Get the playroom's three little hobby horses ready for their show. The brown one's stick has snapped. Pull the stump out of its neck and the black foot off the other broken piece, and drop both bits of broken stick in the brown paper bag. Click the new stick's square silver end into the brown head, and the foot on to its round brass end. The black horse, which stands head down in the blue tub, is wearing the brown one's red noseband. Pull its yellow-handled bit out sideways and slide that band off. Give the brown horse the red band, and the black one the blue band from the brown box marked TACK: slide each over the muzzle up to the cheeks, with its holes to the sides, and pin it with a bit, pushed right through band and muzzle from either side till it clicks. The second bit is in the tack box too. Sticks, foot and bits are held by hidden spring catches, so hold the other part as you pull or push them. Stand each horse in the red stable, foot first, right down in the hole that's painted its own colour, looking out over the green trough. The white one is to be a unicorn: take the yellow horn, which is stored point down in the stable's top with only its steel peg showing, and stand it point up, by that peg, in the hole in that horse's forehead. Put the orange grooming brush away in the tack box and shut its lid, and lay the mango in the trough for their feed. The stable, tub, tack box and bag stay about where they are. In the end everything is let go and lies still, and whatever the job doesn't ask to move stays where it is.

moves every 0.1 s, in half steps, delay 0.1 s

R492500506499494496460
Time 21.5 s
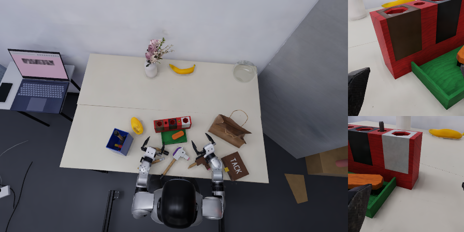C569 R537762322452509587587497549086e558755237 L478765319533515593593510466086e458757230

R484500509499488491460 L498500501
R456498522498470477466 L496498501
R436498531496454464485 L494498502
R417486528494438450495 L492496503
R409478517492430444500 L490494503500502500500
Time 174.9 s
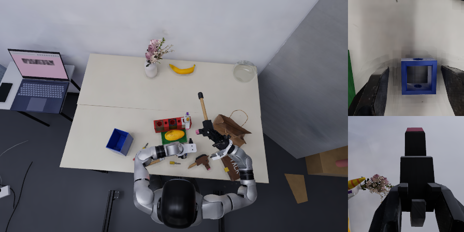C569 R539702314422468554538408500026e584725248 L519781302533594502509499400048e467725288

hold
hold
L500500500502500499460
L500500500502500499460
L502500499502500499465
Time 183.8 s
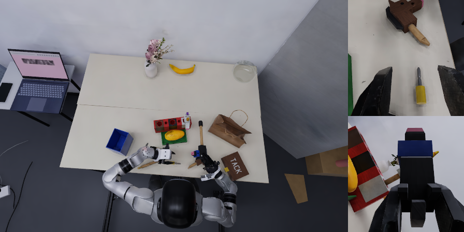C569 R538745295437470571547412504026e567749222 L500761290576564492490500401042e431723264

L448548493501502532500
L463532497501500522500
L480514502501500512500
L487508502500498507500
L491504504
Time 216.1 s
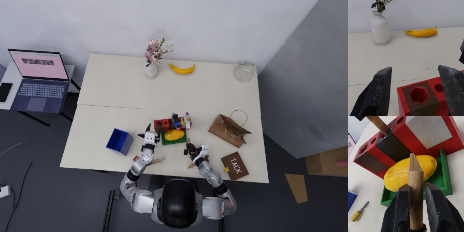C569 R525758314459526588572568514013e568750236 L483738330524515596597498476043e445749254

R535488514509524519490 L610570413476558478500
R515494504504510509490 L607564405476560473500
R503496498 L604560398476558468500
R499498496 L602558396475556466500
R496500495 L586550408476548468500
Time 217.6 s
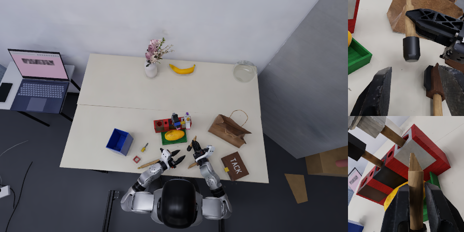C569 R529757316467519592567573509013e564753232 L515759299581518556558456432043e447753239

L504500495
L502500496
hold
hold
hold
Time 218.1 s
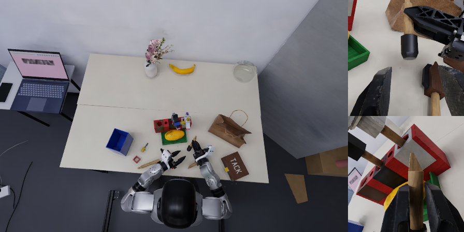C569 R529757316467519592567573509013e564753232 L515759299581518556557455432043e448754239

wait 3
L512504513499498496494
L524510527500498493494
L537518537500496493500
L541524539
L536522533
L530516525
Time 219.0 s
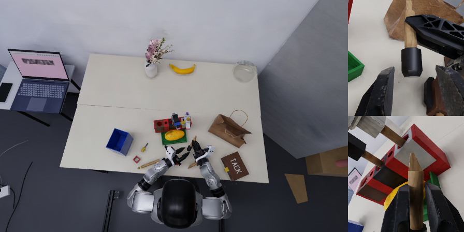C569 R529757316467519592567573509013e564753232 L523761305581513557556453432038e454756243

L519514516
L513510511
L507506507
L504502505
hold
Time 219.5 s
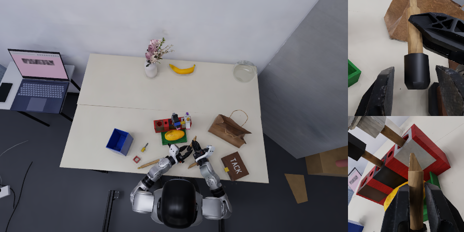C569 R529757316467519592567573509013e564753232 L525762307581514557557453432038e457757246

hold
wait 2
L501502502500500500461
L500502500500500500461
L500500500500500500476
L500500500500500500479
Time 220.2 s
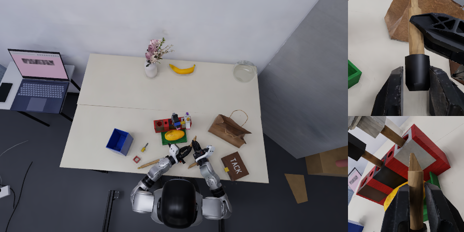C569 R529757316467519592567573509013e564753232 L525762307580515558557453432021e457757246

L500500500500500500479
L500500500500500500479
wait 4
L497506492
L492510486
L488516477
R504498502 L485520469
R503496500 L485518469
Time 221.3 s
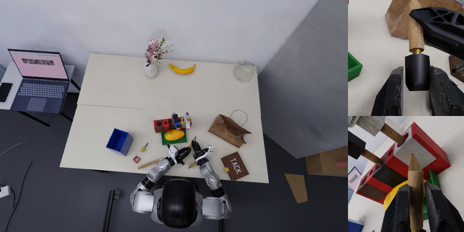C569 R529757316467519592568573509013e564753231 L523765304580514558557452433021e456757244

L487514475
L494504485
L497498492
L499496496
L499498496
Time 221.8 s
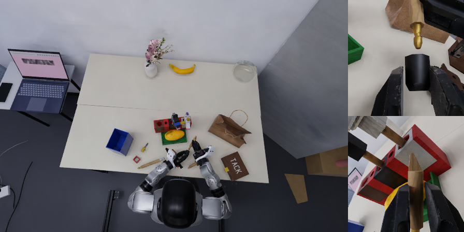C569 R529757316467519592567573510013e564753231 L522767302580514558557453433021e454757240

hold
hold
hold
hold
hold
hold
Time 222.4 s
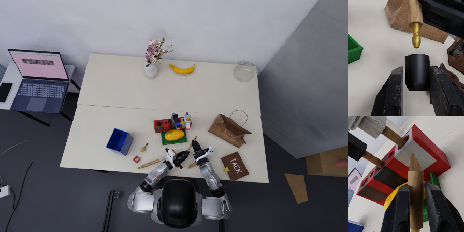C569 R530756316467519592568573509013e563753231 L522767301580514558557453433021e453756240

hold
R497500500504504505490 L499500498500504500490
R493500497505508511490 L496500495500506503490
R485482493517516520490 L493500490501512509490
R479466488525520524490 L489498485505516514490
R485428493531508502490 L484498485505524521490
R496398501535494477490 L481500481507528527490
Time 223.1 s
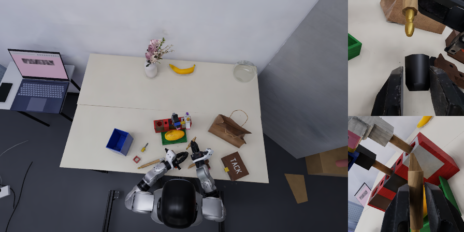C569 R527752315475505597560579511013e561753230 L520767299584520550553460426021e449754243

R511380512530476446490 L479506488507534534490
R526382518523468429490 L478510494508534539490
R541388522516462419490 L475516506506532542490
R552394524514460421490 L474520512506530545490
R571400530514462423490 L469522515505524548490
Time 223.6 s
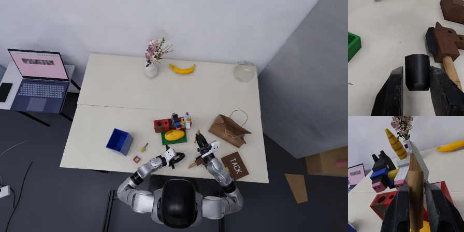C569 R533725319452505588584531544014e578737242 L515769298586542529540481411021e442747253

R587402538515466425490 L463524517505520551490
R608414540515476435490 L460522517504514546490
R625426543516486441490 L463520514505512541490
R642460543512504459490 L467520512504506532490
R651480541511516475490 L471516511506502525490
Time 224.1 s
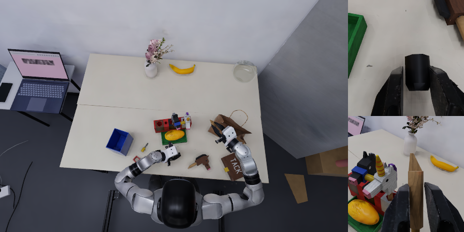C569 R553708326441523578576484563013e586714248 L509773299572567519530494405021e440741263

R653502537512530496490 L479516512503498515490
R651508534513540508490 L486514515504498509490
R624524524513540515490 L491514519505496504490
R601528516515536517490 L494512519506496501490
R564528510513524511490 L496508518504496499490
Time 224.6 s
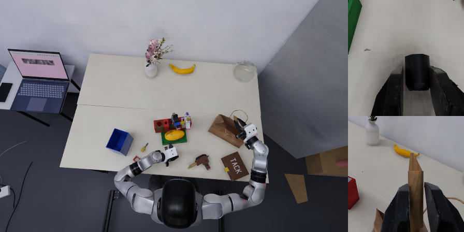C569 R579717332460519590589486543013e586716248 L507778298568571519529497404021e440740264

R539520506512514506490 L495506516
R522508504508508501490 L495502516
R517500503507506500490 L493500517
R516488501507506500490 L493498517
R514486502506504501490 L495496516
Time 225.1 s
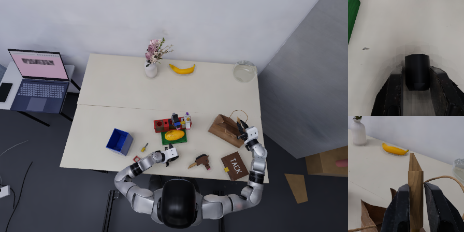C569 R583723333464516592591486538013e586720247 L507779298568571518529497404021e440740264

R513484501506504501490 L495496516
R511482502506504501490 L495496516
R511484502 L493496515
R511482502 L495496511
R511486502 L497496507
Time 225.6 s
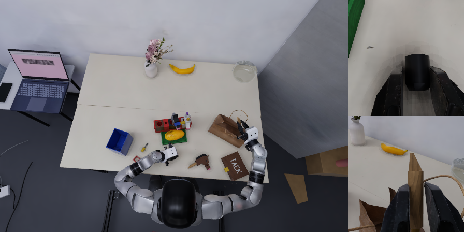C569 R584722333465515592592486537013e586720246 L506779299568571520530498405021e440740264

R507490500 L499498506
R503494500
hold
hold
hold
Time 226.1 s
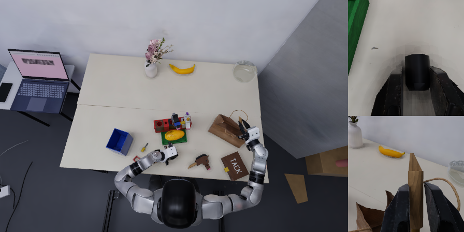C569 R585721333466514593592486536013e586720247 L506779300567571520531498405021e440740264

hold
R500500500500500500526 L500500500500500500520
R500500500500500500526 L500500500500500500520
R500500500500500500520 L500500500500500500516
hold
hold
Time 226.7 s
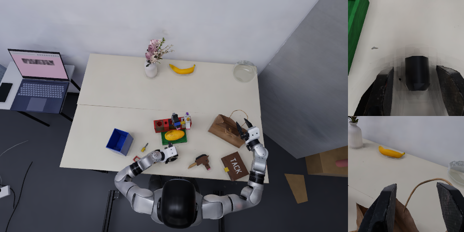C569 R585721333466514593592485536038e586720247 L506779300567571520531498405039e440740264

hold
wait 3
R500494500 L500492500
R500488500 L500484500
R496476491500496503500 L507460500496494498500
R491470481496490505500 L516440501494488495500
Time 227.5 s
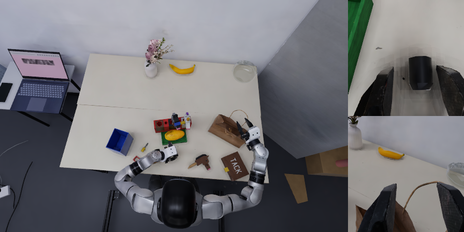C569 R585719333466514593592485536038e586719245 L506776301566571522532499405039e443741266

R473466460495480511500 L541440488489478495500
R462470444493474515500 L562448473486472498500
R442478426496466518500 L580472444489478505500
R428478419500460520500 L579494428498488514500
R433482428502462516500 L571508428502498513500
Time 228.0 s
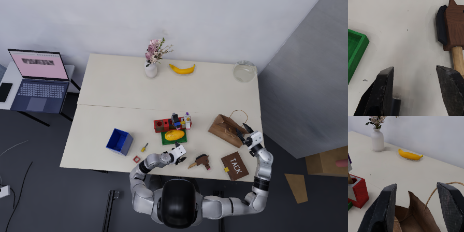C569 R577716320448515584585497553038e588716239 L521766296563571532550495413039e458748269

R443478442504468512500 L569512435506504508500
R463486463503480508500 L550512454505504504500e520502500
R477496475500488507500 L535508467504504499500e502496506
R491500487499494506500 L516508481
R497502492 L517500483
